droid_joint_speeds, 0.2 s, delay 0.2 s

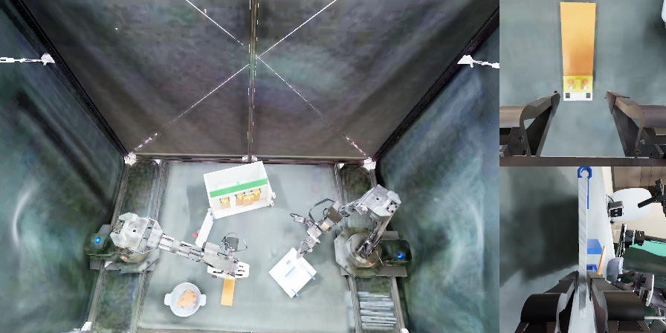R joints -44 13 68 87 68 -80, -23 -211 58, -66 65 -38, -28 27 92, 7. L joints -14 19 9 0 63 -100, -100 74 48, 1 4 -100, 7 100 4, 57. Camera -238 6 1242, 46 0 -89, 2 -100 2

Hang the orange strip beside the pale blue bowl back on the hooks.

[0.00, 0.00, 0.00, 0.00, 0.00, 0.00, 1.00, 0.02, 0.00, 0.07, -0.23, -0.15, 0.18, 0.05]
